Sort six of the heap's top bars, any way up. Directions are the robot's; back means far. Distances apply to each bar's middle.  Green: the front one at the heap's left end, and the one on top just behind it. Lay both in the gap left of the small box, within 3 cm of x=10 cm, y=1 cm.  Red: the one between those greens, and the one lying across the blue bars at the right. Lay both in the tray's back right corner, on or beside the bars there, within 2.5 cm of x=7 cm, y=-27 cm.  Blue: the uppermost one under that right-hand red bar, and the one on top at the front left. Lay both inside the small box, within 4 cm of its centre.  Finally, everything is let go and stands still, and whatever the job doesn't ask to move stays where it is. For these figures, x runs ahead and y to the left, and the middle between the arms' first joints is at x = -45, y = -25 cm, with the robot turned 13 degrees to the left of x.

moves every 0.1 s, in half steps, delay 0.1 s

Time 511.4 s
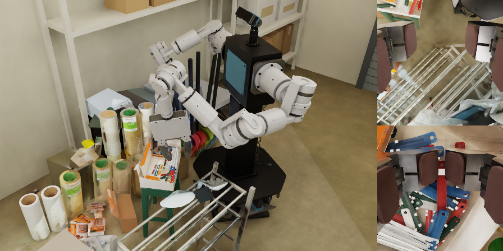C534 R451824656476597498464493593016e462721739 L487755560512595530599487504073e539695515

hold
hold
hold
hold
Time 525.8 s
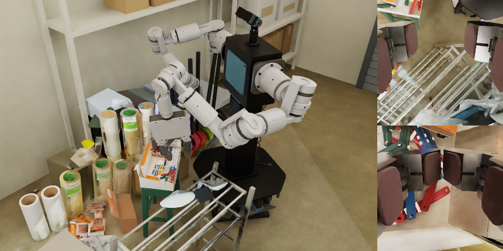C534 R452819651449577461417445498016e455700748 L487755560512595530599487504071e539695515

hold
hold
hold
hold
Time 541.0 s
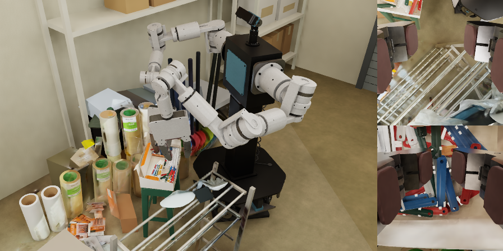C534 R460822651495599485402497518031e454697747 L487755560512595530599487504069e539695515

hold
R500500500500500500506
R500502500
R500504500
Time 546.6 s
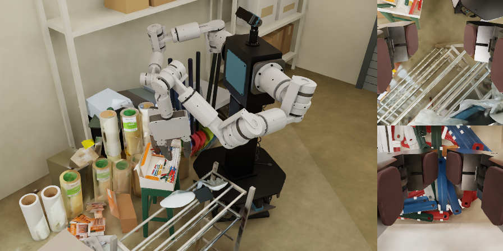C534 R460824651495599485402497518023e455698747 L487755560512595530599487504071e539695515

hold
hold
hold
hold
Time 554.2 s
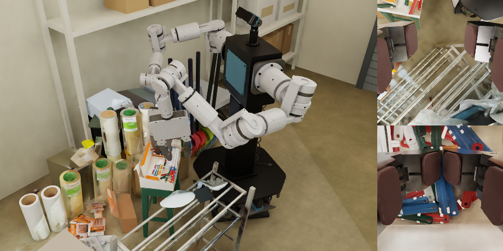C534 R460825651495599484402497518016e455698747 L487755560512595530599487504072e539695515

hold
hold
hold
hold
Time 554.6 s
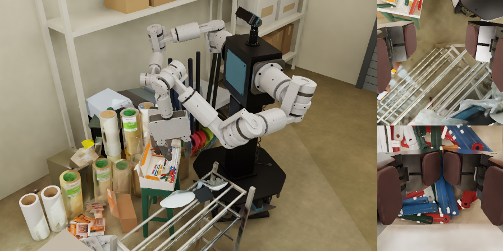C534 R460825651495599484402497518016e455698747 L487755560512595530599487504073e539695515

hold
hold
hold
hold
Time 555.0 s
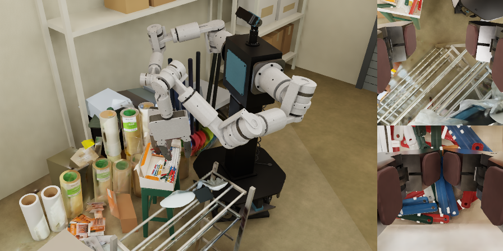C534 R460825651495599484402497518016e455698747 L487755560512595530599487504072e539695515

hold
hold
hold
hold
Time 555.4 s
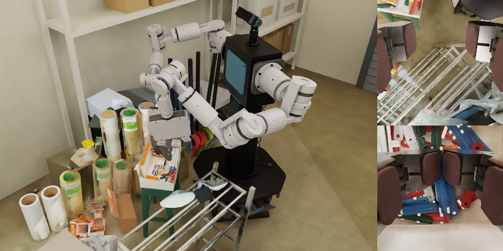C534 R460825651495599484402497518016e455698747 L487755560512595530599487504071e539695515

hold
hold
hold
hold
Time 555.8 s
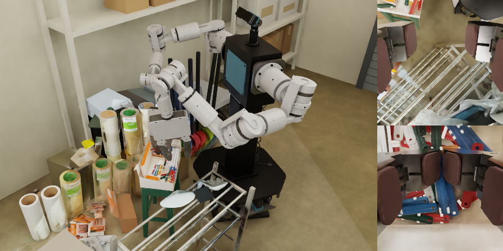C534 R460825651495599484402497518016e455698747 L487755560512595530599487504070e539695515

hold
hold
hold
hold
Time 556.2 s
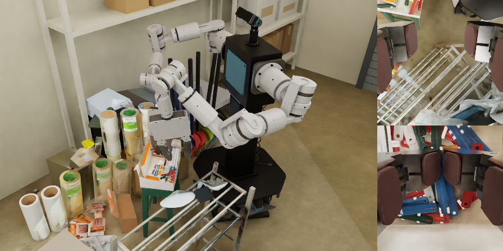C534 R460825651495599484402497518016e455698747 L487755560512595530599487504070e539695515

hold
hold
hold
hold
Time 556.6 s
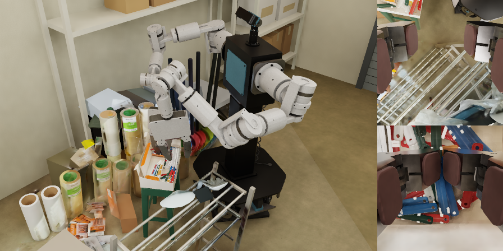C534 R460825651495599484402497518016e455698747 L487755560512595530599487504070e539695515

hold
hold
hold
hold
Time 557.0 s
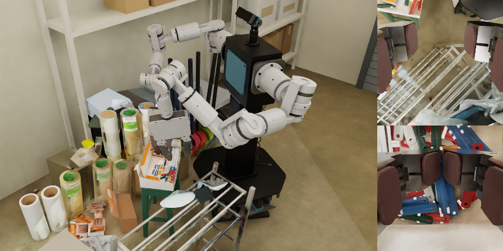C534 R460825651495599484402497518016e455698747 L487755560512595530599487504071e539695515

hold
hold
hold
hold
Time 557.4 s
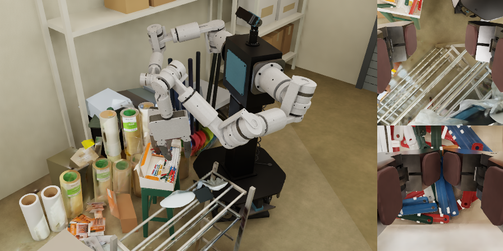C534 R460825651495599484402497518016e455698747 L487755560512595530599487504072e539695515

hold
hold
hold
hold
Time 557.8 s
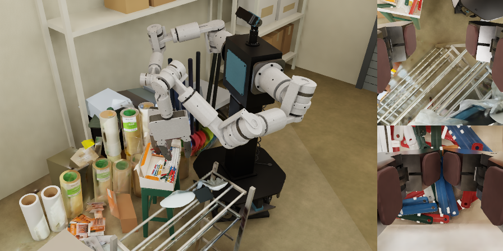C534 R460825651495599484402497518016e455698747 L487755560512595530599487504073e539695515

hold
hold
hold
hold
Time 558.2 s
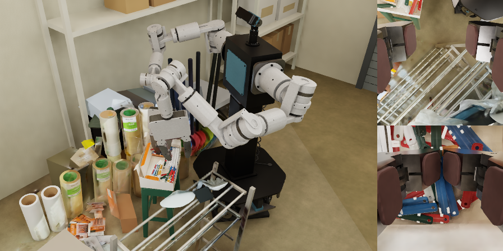C534 R460825651495599484402497518016e455698747 L487755560512595530599487504071e539695515

hold
hold
hold
hold
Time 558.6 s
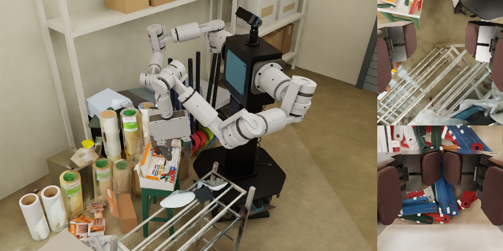C534 R460825651495599484402497518016e455698747 L487755560512595530599487504070e539695515

hold
hold
hold
hold
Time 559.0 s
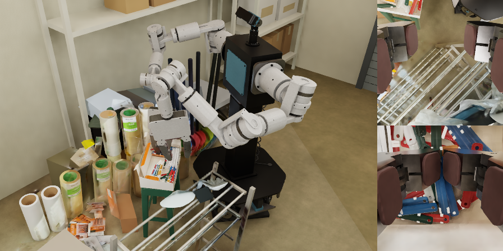C534 R460825651495599484402497518016e455698747 L487755560512595530599487504070e539695515

hold
hold
hold
hold
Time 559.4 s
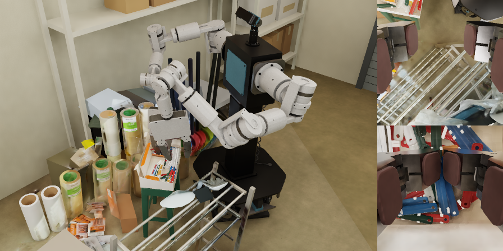C534 R460825651495599484402497518016e455698747 L487755560512595530599487504071e539695515

hold
hold
hold
hold
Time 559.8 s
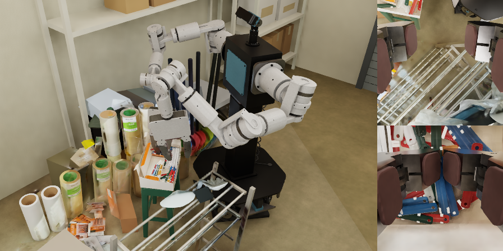C534 R460825651495599484402497518016e455698747 L487755560512595530599487504072e539695515

hold
hold
hold
hold
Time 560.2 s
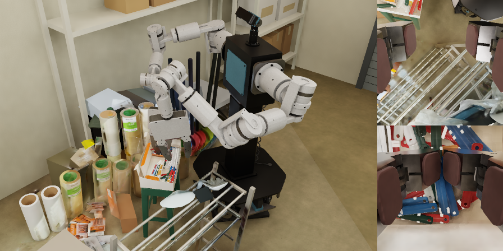C534 R460825651495599484402497518016e455698747 L487755560512595530599487504073e539695515

R500478500500500500516
R500458500500500500516
R498472501500500500507
R499490498
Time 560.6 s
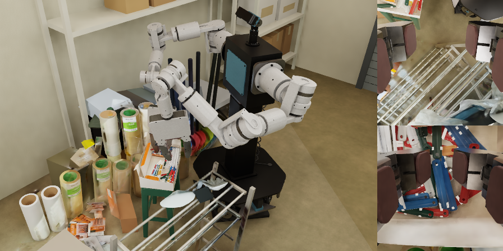C534 R460821651495599485402497517033e454696747 L487755560512595530599487504071e539695515

hold
R500500500500500500507
hold
hold
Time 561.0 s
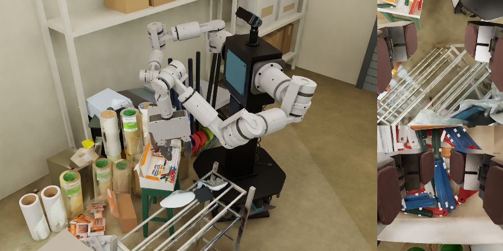C534 R460820651495599485402497518029e454695747 L487755560512595530599487504070e539695515

R500500500500500500506
hold
hold
R500500500500500500506
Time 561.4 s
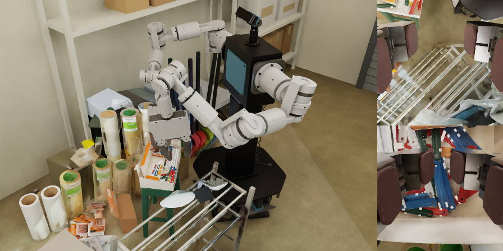C534 R460820651495599485402497518031e454695747 L487755560512595530599487504070e539695515

hold
R500500500500500500505
hold
hold
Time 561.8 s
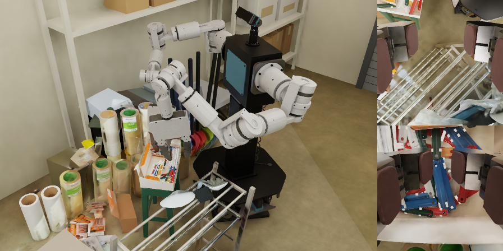C534 R460820651495599485402497518029e454695747 L487755560512595530599487504071e539695515

R500500500500500500507
hold
hold
R500500500500500500507
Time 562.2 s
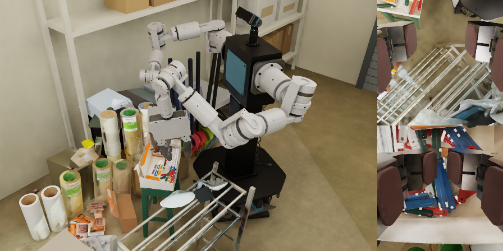C534 R460820651495599485402497518029e454695747 L487755560512595530599487504072e539695515

hold
hold
R500500500500500500508
hold
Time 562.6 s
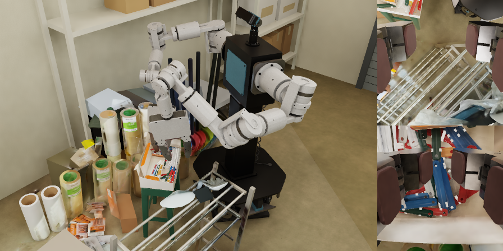C534 R460820651495599485402497518032e454695747 L487755560512595530599487504073e539695515

hold
R500500500500500500508
hold
hold
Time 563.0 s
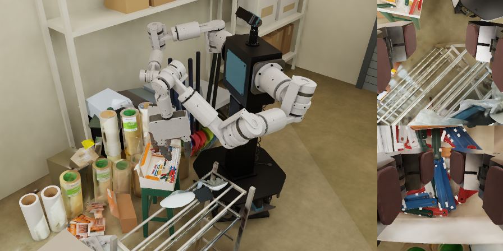C534 R460820651495599485402497518029e454695747 L487755560512595530599487504071e539695515

R500500500500500500507
hold
hold
R500500500500500500506
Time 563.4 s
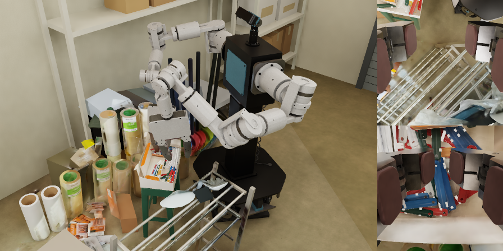C534 R460820651495599485402497518031e454695747 L487755560512595530599487504070e539695515

hold
R500500500500500500505
hold
hold
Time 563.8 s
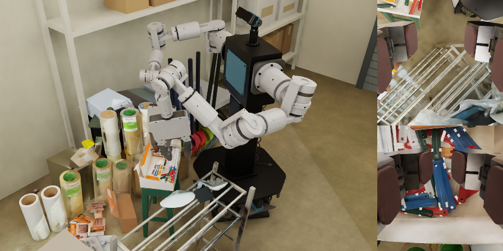C534 R460820651495599485402497518030e454695747 L487755560512595530599487504070e539695515

R500500500500500500505
hold
hold
R500500500500500500506
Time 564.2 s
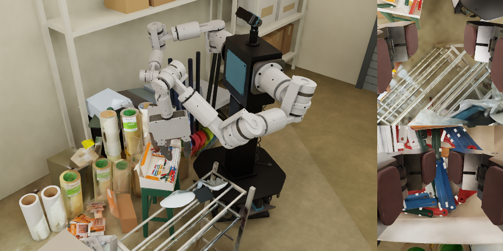C534 R460820651495599485402497518029e454695747 L487755560512595530599487504071e539695515

hold
hold
R500500500500500500506
hold
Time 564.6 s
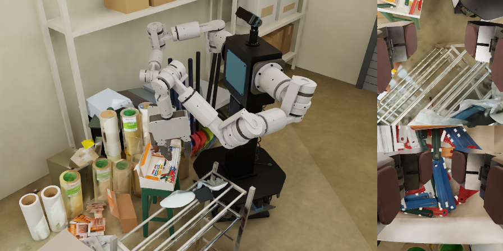C534 R460820651495599485402497518033e454695747 L487755560512595530599487504072e539695515

hold
R500500500500500500508
hold
hold
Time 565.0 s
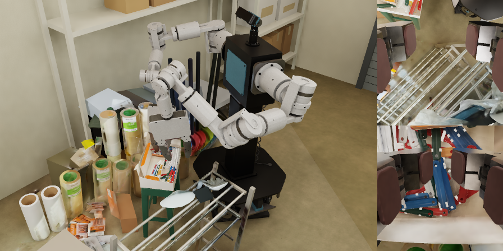C534 R460820651495599485402497518029e454695747 L487755560512595530599487504073e539695515

R500500500500500500507
hold
hold
R500500500500500500508
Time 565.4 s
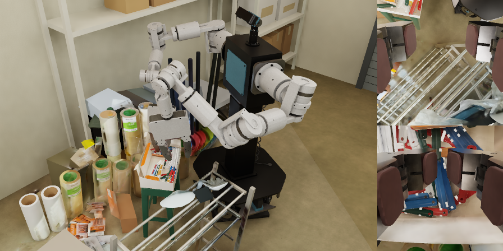C534 R460820651495599485402497518029e454695747 L487755560512595530599487504071e539695515

hold
hold
R500500500500500500507
hold
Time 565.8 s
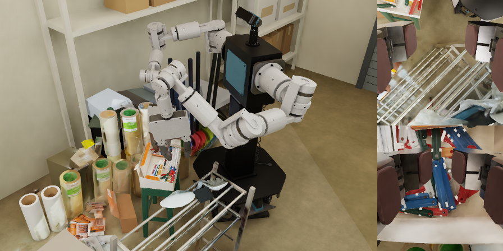C534 R460820651495599485402497518032e454695747 L487755560512595530599487504070e539695515

hold
R500500500500500500507
hold
hold
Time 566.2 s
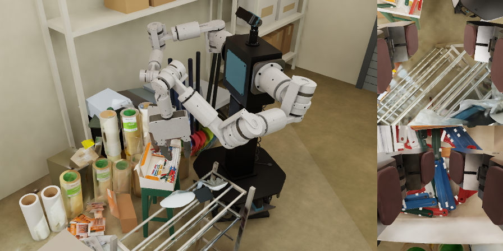C534 R460820651495599485402497518028e454695747 L487755560512595530599487504070e539695515

R500500500500500500507
hold
hold
R500500500500500500506
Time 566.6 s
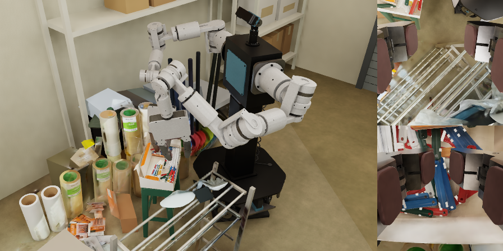C534 R460820651495599485402497518031e454695747 L487755560512595530599487504071e539695515

hold
hold
hold
hold
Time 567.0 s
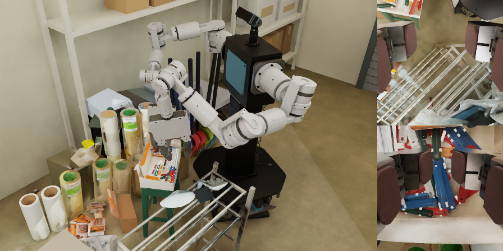C534 R460820651495599485402497518030e454695747 L487755560512595530599487504073e539695515

R500500500500500500505
hold
hold
R500500500500500500506
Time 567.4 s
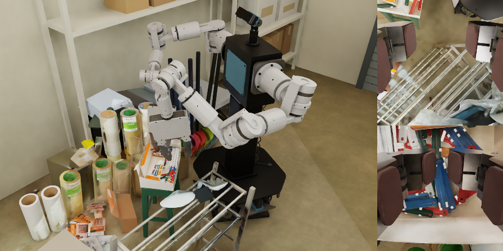C534 R460820651495599485402497518028e454695747 L487755560512595530599487504073e539695515

hold
hold
R500500500500500500506
hold
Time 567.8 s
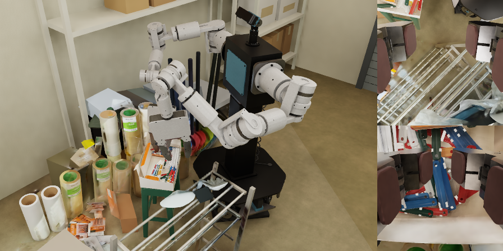C534 R460820651495599485402497518033e454695747 L487755560512595530599487504072e539695515

hold
R501502502502494499507
R502504504502490499500
R504506505503492501500
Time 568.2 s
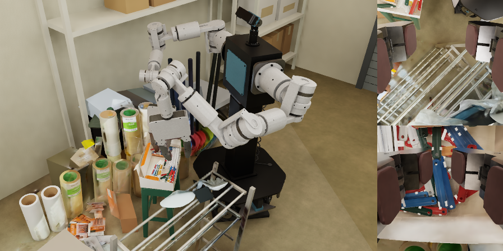C534 R460820651495599485401497515029e454695747 L487755560512595530599487504071e539695515

R504506505504492500506
R504504503504492498500
R503504501502494499500
R504504503502494499507
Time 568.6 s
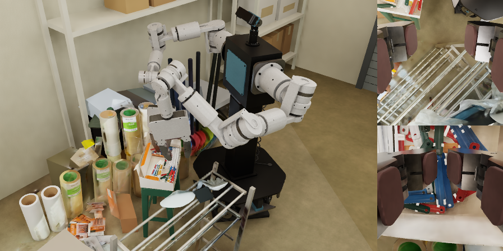C534 R460821652496599487400497509029e455696746 L487755560512595530599487504070e539695515

R504502503
R501502502503496501500
R502504504503494501508
R504504503502492499500
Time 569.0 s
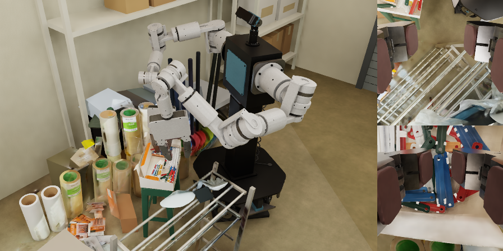C534 R461821652497599488400497506033e455696745 L487755560512595530599487504070e539695515

R504502503502492499500
R503502501503494501508
R503504501503494501500
R504504503503492501500
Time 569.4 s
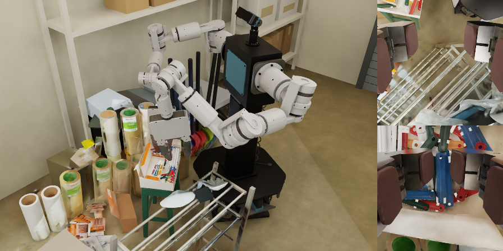C534 R461822653497599490400497501028e455696744 L487755560512595530599487504071e539695515

R502502504502492499507
hold
hold
R500502500502500499507
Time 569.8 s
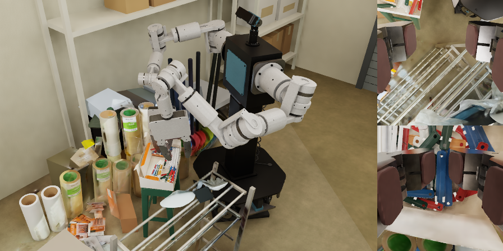C534 R461823653498600491400497496030e455696743 L487755560512595530599487504073e539695515

hold
hold
R501500502500500500505
hold
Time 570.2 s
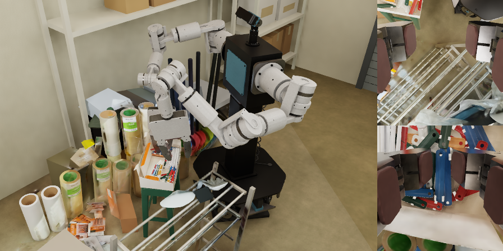C534 R461823654498600492400498496031e456697742 L487755560512595530599487504072e539695515

hold
hold
hold
R500500500500500500506
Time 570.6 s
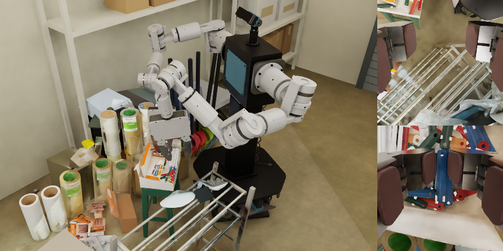C534 R462823654498600492400498496029e456697742 L487755560512595530599487504071e539695515

hold
hold
R500500500500500500506
hold
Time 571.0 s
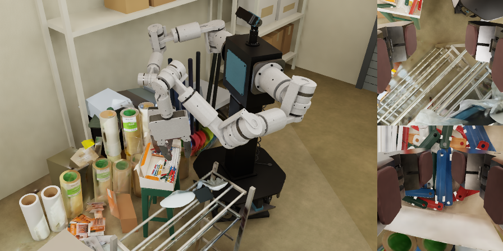C534 R461823654498600492400498496033e456697742 L487755560512595530599487504070e539695515

hold
R500500500500500500506
hold
hold
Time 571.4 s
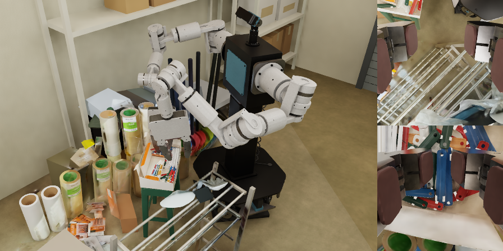C534 R461823654498600492400498496028e456697742 L487755560512595530599487504070e539695515

R500500500500500500506
hold
hold
R500500500500500500508
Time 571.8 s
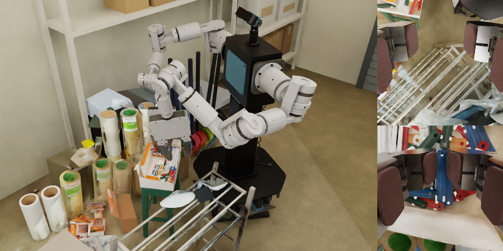C534 R461823654498600492400498496029e456697742 L487755560512595530599487504070e539695515

hold
hold
R500500500500500500507
hold
